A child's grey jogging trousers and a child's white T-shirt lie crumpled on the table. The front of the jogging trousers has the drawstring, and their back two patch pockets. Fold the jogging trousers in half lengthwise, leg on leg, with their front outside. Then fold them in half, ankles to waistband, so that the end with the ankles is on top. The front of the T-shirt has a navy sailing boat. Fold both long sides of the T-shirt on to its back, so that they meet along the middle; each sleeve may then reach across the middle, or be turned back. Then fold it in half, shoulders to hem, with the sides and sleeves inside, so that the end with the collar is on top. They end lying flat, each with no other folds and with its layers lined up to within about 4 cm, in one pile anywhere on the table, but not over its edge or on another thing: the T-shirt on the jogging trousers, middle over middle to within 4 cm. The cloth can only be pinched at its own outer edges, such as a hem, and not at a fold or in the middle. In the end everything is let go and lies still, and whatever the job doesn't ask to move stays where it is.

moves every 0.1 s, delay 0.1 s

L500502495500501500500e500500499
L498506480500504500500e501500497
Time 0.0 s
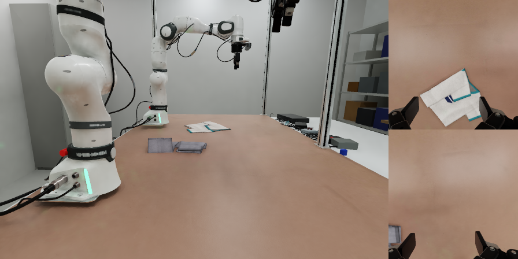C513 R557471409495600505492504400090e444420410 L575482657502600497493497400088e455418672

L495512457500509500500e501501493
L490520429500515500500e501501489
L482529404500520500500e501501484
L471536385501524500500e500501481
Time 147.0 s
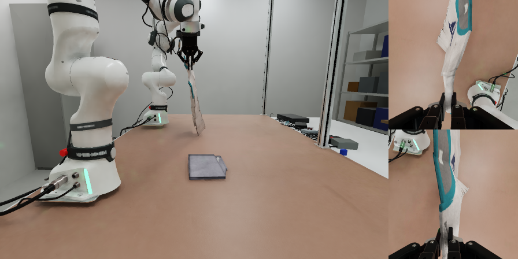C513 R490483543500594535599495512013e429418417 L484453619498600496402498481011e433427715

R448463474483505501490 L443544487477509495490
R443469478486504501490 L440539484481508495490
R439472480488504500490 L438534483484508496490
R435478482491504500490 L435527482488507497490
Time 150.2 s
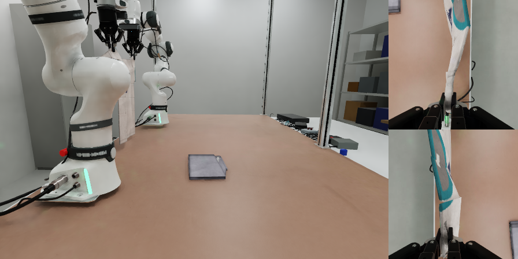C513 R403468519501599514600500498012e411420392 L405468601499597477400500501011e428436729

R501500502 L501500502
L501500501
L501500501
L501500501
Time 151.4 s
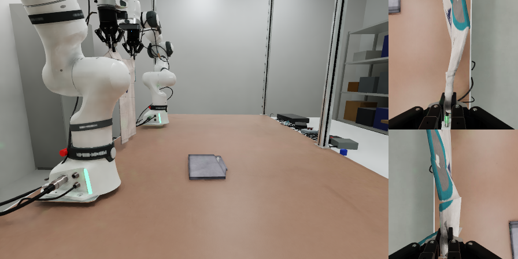C513 R404468519501599514600500498012e411420392 L405468601499597476400500502011e428436729

L501501501
L501502501
L501502501
L501502501
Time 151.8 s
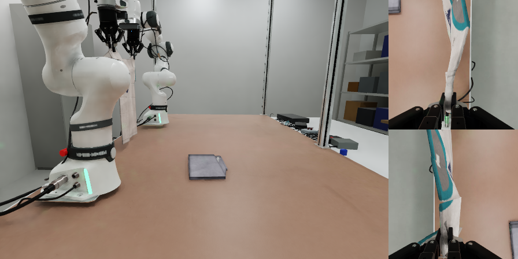C513 R404468519501599514600500498012e411420392 L405468601499597476400500501011e428437729

L501502501
L501502501
L501502501
hold
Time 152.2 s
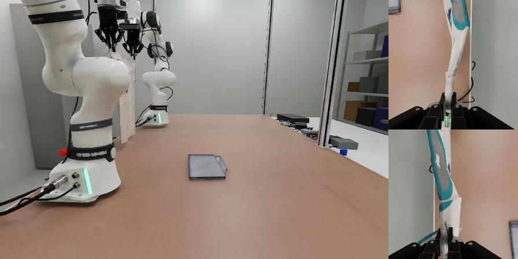C513 R404468519501599514600500498012e411420392 L405468601500597476400500501011e428437729

hold
hold
hold
hold
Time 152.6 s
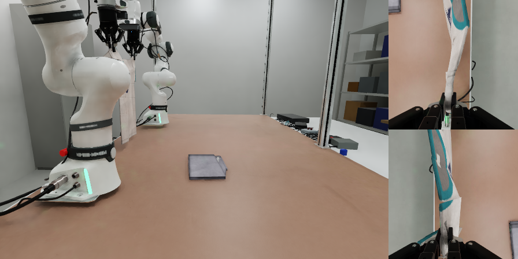C513 R404468519501599514600500498012e411420392 L405469601500597476400500501011e428437730

hold
hold
hold
hold
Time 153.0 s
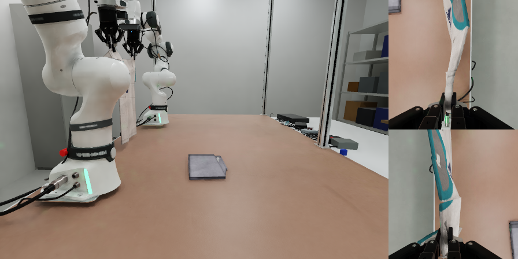C513 R404468519501599514600500498012e411420392 L405469601500597476400500501011e428437730

hold
hold
hold
hold
hold
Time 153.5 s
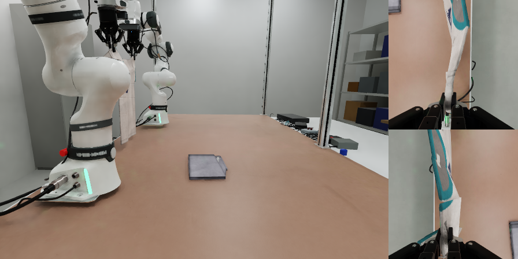C513 R404468519501599514600500498012e411420392 L405469601500597476400500501011e428437730

hold
hold
hold
hold
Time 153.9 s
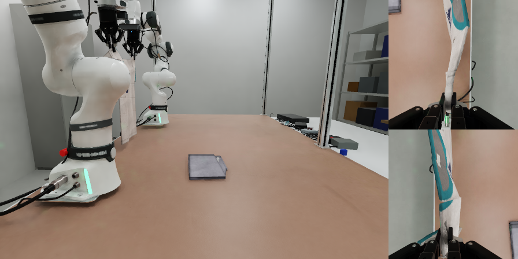C513 R404468519501599514600500498012e411420392 L405469601500597476400500501011e428437730

hold
hold
hold
hold
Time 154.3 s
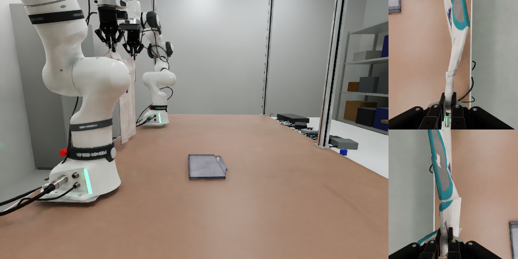C513 R404468519501599514600500498012e411420392 L405469601500597476400500501011e428437730

hold
hold
hold
hold
hold
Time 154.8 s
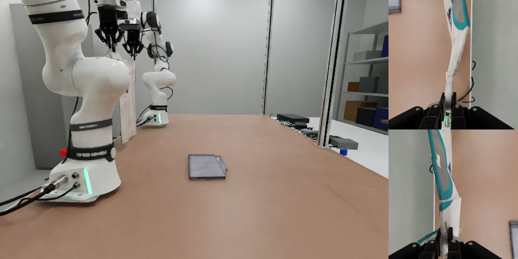C513 R404468519501599514600500498012e411420392 L405469601500597476400500501011e428437730

hold
hold
hold
hold
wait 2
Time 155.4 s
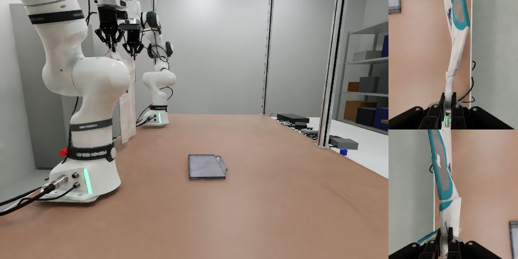C513 R404468519501599514600500498012e411420392 L405469601500597476400500501011e427437730

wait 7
Le485503502
Le471506503
Le457510503
L498498501e449514503
L497496503e447517502
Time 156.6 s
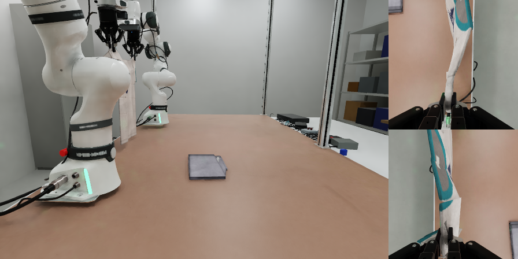C513 R404468519501599514600500498012e411420392 L406470600501597477400501501011e419439730

L497495504e449519501
L497495504e452519499
L498497502
hold
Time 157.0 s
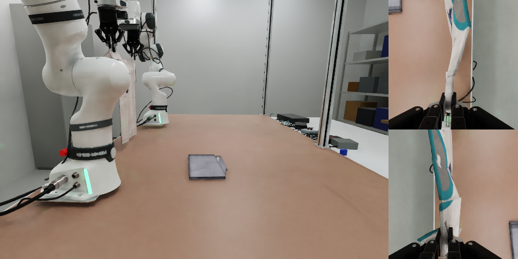C513 R404468519501599514600500498012e411420392 L406468601501597476400501501011e406443730

hold
L498502499
L498502498
L499502498
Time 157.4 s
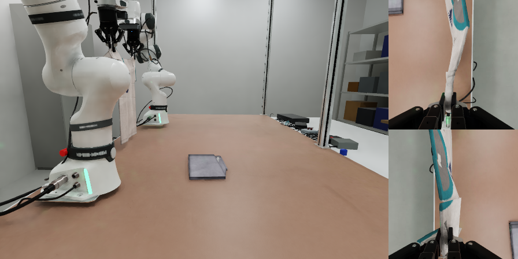C513 R404468519501599514600500498012e411420392 L405468601501597475400501501011e403445730

L500502498
L501502498
L501502498
L501501498
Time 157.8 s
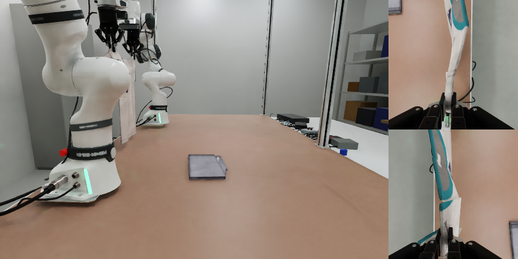C513 R404468519501599514600500498012e411420392 L405468601500597476400501501011e403444729

hold
hold
hold
hold
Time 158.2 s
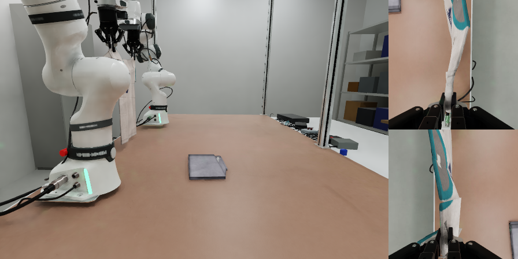C513 R404468519501599514600500498012e411420392 L406469601500597477400500501011e403444729

hold
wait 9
R502503500 L501498501
R504506500 L502495502
R510512500 L508497502
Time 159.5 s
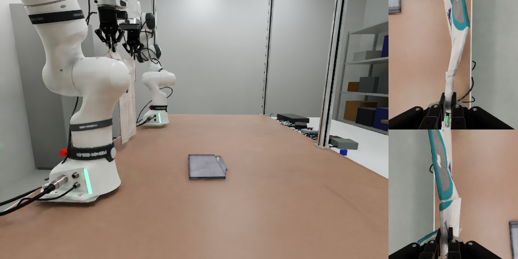C513 R404468519501599514600500498012e411420392 L405468601500597476400500501011e403444729

R516518499 L514500502
R525521499 L523503503
R531522500 L531505503
R539521499 L541511503
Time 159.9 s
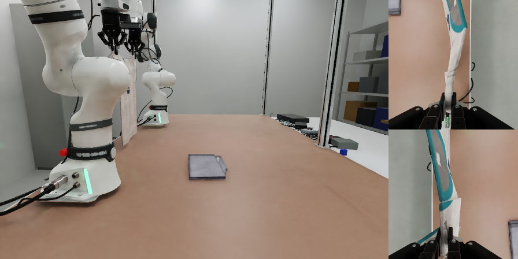C513 R408473519500599512600500498012e411420393 L408467601497597475400498502011e404443729

R544520498 L549516503501499497490
R551520497 L557521502501499496490
R557521496 L562524501500499496490
R564533495 L569537500500499496490
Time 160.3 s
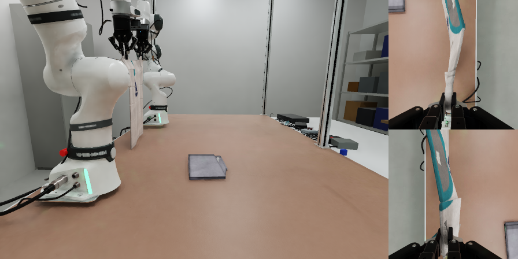C513 R421478520498599512600502498012e412420393 L422470601497597476400497502011e404443728

R570545494502500498490 L574548500500500496490
R575555493501500497490 L578558500500500496490
R577560493501499496490 L579563501501500496490
R577552494501499498490 L579555501501500498490
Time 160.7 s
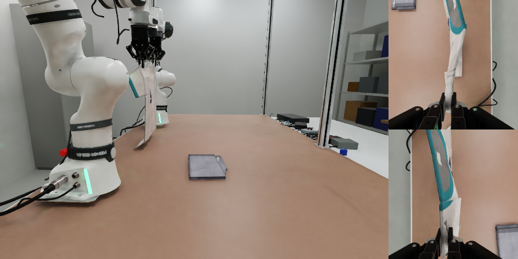C513 R442490519497599513600503497012e414419395 L443483600497597475400498502011e404441727

R576543496 L579545501502500499490
R576534497500499504490 L579536499501500504490
R576530498500499508490 L578532498501500509490
R576539500500499513490 L579543496501500512490
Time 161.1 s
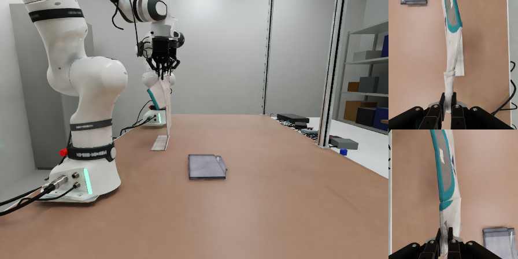C513 R465502517493599513600507497012e419418402 L465494601492596472400492501011e408435721

R575549505501499515490 L580554496502501514490
R574563507501500516490 L580568494502501514490
R574573508500500516490 L580578493503501515490
R574578509500500516490 L578583490502501516490
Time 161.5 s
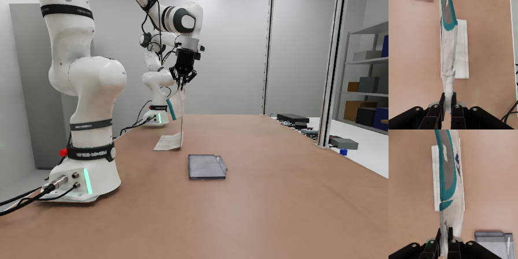C513 R487517515476596514597524497012e431419418 L489510602477592469403476501011e422424706

R575579509500499516490 L576586487502501517490
R575579508500499517490 L577587486502501516490
R575577508499499517490 L579589486503501515490
R576576508499499517490 L579590487504502515490
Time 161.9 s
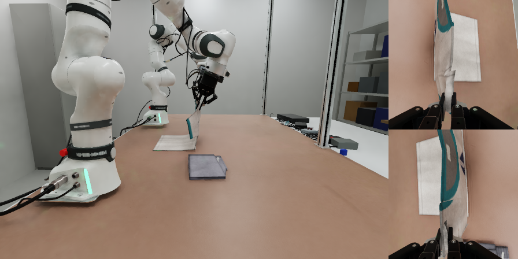C513 R509540516460590516591541497012e450429439 L511533601462585463409459500011e445419678

R576576508500498517490 L578591488504503516490
R573573508500498516490 L574589489504504516490
R570570508500498515490 L570587491504504517490
R559559509500498510490 L557576492503504513490
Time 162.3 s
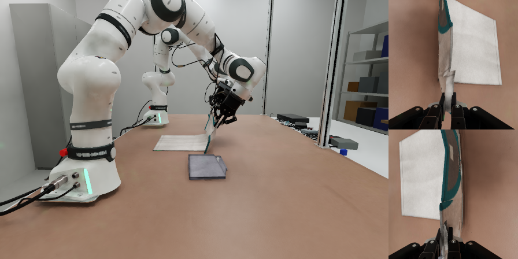C513 R530562515445582515583556497012e473452453 L533557600450579464416446499011e469432645

R550549510500499506490 L547563492502504509490
R536533510 L531543492501504505490
R525518510 L519526491500503503490
R514506510 L508510491
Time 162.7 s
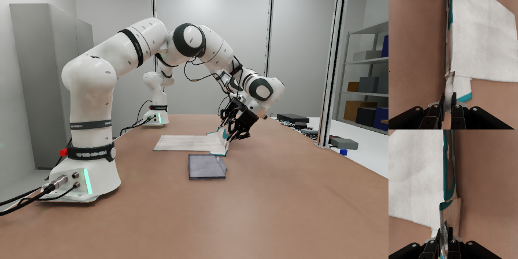C513 R543576515440578515579561499012e486474455 L547575600445576466419441500011e486451634

R508502508 L500501492
R503502506 L495498494
R500502504 L493499495
R499502503 L492500496
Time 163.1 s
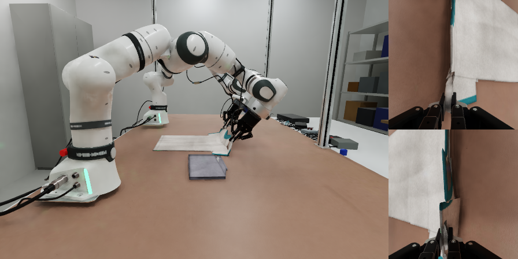C513 R545576517441579515580560500012e488479455 L549575599445576467419442501011e489454633

R499502502 L492500496
R499502502 L493500496
R500502501 L495501498
L497501499
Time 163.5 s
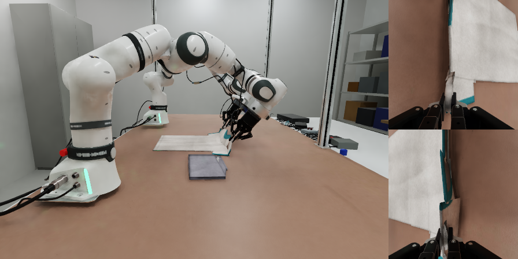C513 R545576517440579515580561498012e488479455 L547575598443575466420440502011e489454633

R501502499
R501502499
R501502499
hold
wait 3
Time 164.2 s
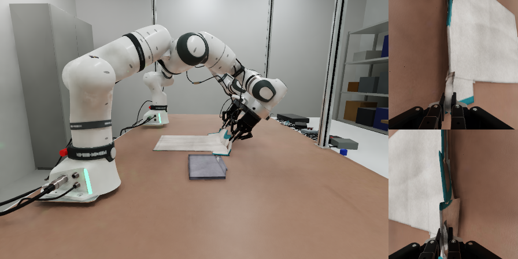C513 R545576518440579515579561497012e488479455 L547575598443575466420440502011e489454633

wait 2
R504501498 L502500501
R508501498 L505500501
R511501498 L507500501
R512501498 L510500500
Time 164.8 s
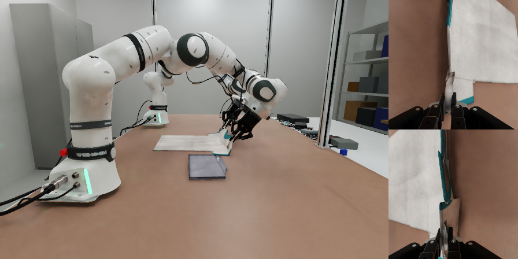C513 R546576517441579515580560497012e489481455 L547575598443575466420440501011e489454633

R509501498500499500518 L509500499500500500518
R506501499500499500518 L508500499500501500518
R503501500499499500518 L506500499501501500518
R500500500499499500510 L505500499501501500509
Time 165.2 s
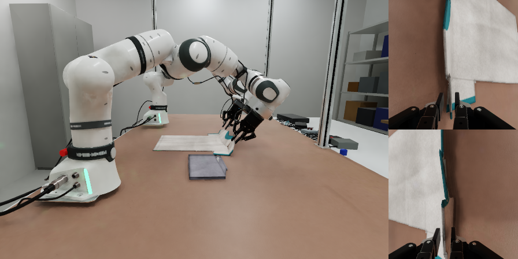C513 R549577517441579515580560498031e490485454 L548575598443575466420440501029e489454634

R499496501 L504500499
R499492501 L504500499
R499491501 L504500500
R499493500 L503501501
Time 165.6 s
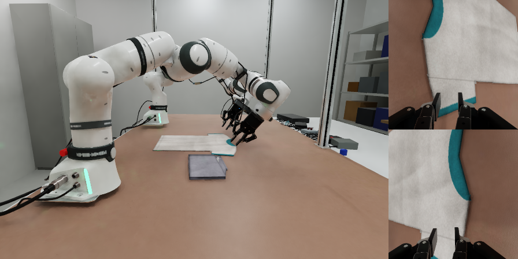C513 R549577517441579515580560498030e491486454 L549575598443575466420440501029e490455634

R499496499 L502501501
R498499499
R498499499
R500496499 L500496502
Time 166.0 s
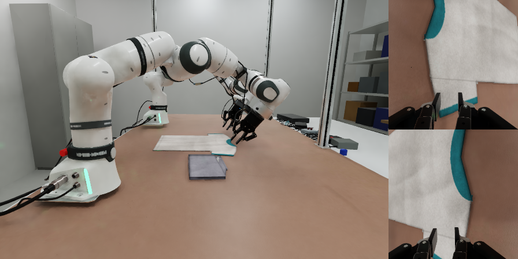C513 R549576517441579514580560498030e491486454 L549575598443575467420440501029e490456633

R502493498 L502492503
R507476493500500499500 L506476506501498499500
R513460489500500498500 L509461509503496498500
R509457480499500494510 L495454506510487495510
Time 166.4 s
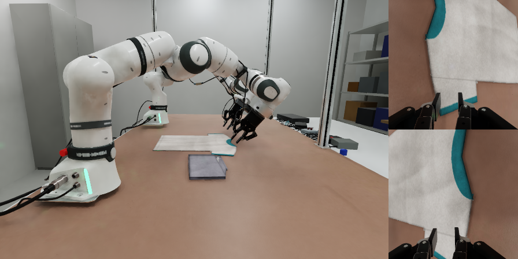C513 R550573516441579514580560498030e490483453 L551573599444576467420440499029e489454634

R502463474499500492510 L490460503509488495510
R491468462497499488510 L473463498513481493510
R484479466498498490500 L471477498510486494500
R473481456497497487500 L456481496516478491500
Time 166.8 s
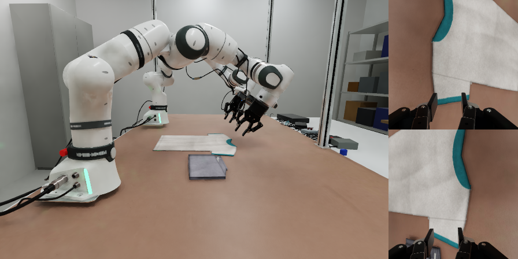C513 R553562509449585512585552496040e486470452 L552562598452582469419445480039e482445635

R473486460499497488500 L462487499512483493500
R468485447498497484500 L451484497517476490500
R471488456499497488500 L459487500511482493500
R466483444499497484500 L451483499515475491500
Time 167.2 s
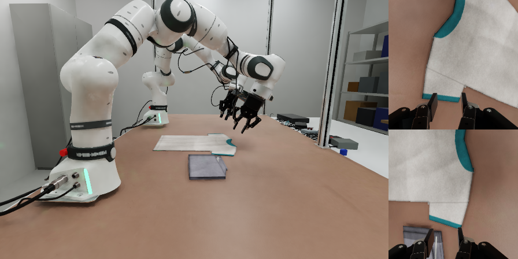C513 R549558499460591508592540496040e474450450 L544559595465591477422458454039e468434637

R463479435498497481500 L447482499517473490500
R469483447499498484500 L453484500515476491500
R463475443501498486500 L446492495512474491500
R464471438501498486500 L443502496511470491500
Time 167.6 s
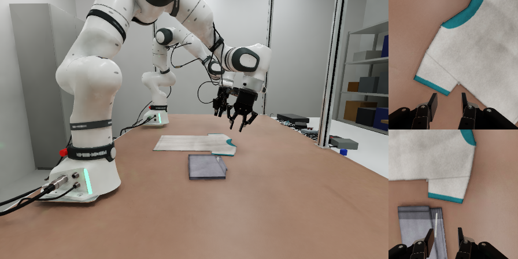C513 R542553484475597503597525497040e460434442 L534554593478597488433477429039e456426642

R467465429500499486500 L442517499509467491500
R465459426501500487500 L440528498507466492500
R464456427502501489500 L441534498505467493500
R464455430503501489500 L443537499505467493500
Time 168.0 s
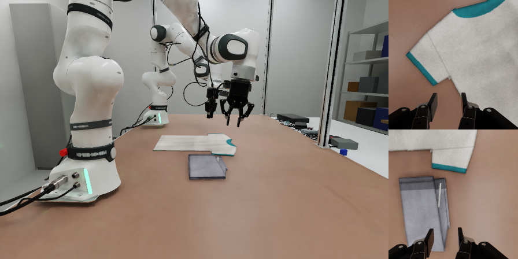C513 R536543462488599497599512499040e445423424 L520561591491599495462492408039e449422647

R466458436504501490500 L448535499504469493500
R468462442505501490500 L452533499504471493500
R474474459505501492500 L465525501503479494500
R479484474505501495500 L477518504502487496500
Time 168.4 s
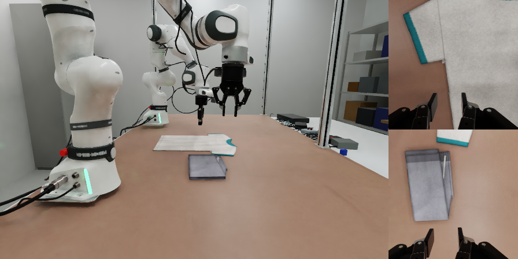C513 R530531442498600496600502499040e431418404 L506570589498600499492499400039e446422645

R485494490504501498500 L488511505501494497500
R491500498 L494506506500497498500
R495503500 L496504506
R497503500 L495503505
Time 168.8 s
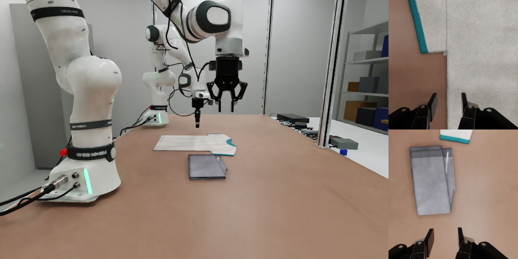C513 R527528440500600499600500499040e424419396 L505572589499600501497501400039e444422643

R497503500 L495503505
R498502500 L495503505
L495503505
L495502504
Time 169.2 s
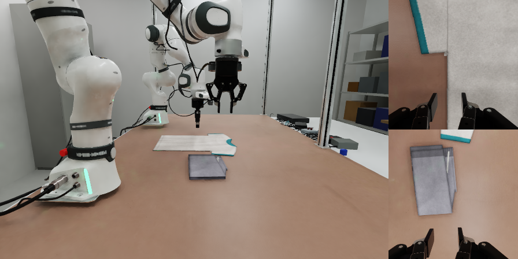C513 R526529440499600499600501498040e424419396 L505573590500600501498501400039e444422643

L496500502
L498498501
L499497500
L499497499
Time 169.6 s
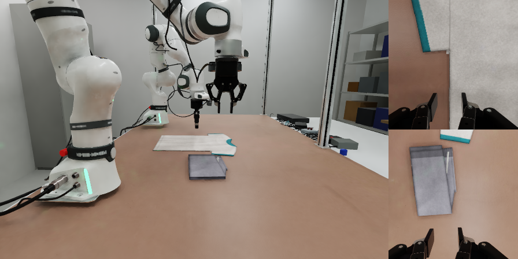C513 R526529440500600499600500498040e424419396 L504573590501600501497501400039e444422643

L499497499
L498497499
L498498499
L498499500
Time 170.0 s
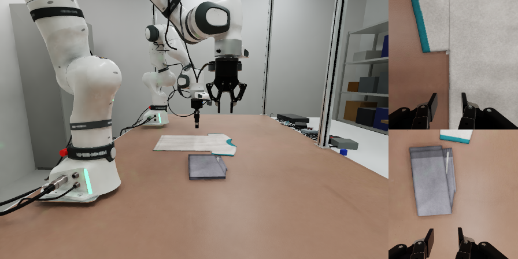C513 R526529440500600500600500498040e424419396 L504573590501600500497500400039e444422644

hold
hold
hold
hold
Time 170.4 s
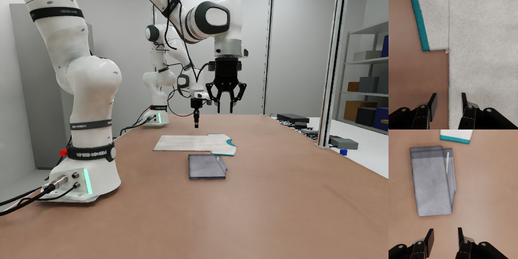C513 R526529440500600500600500498040e424419396 L503572590500600500498500400039e444422644

hold
L501506500
L501513501
L501520501
L502525500500501500500
L505528501
L507528501501502498500
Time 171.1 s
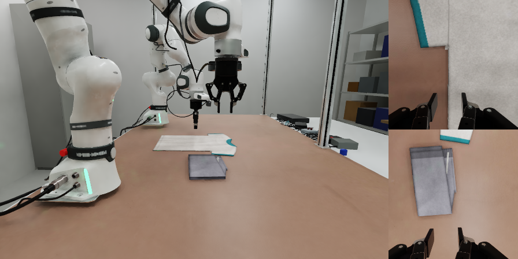C513 R526529440500600500600500498040e424419396 L502575590499600499498499400039e444423642

L508526501502502498500
L508523500
L508521498
L508520497
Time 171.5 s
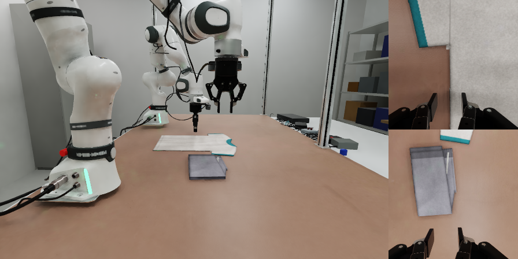C513 R526529440500600500600500498040e424419396 L502580591500600500497500400039e445425638

L509520496
L509518496
L509515496
L509513496
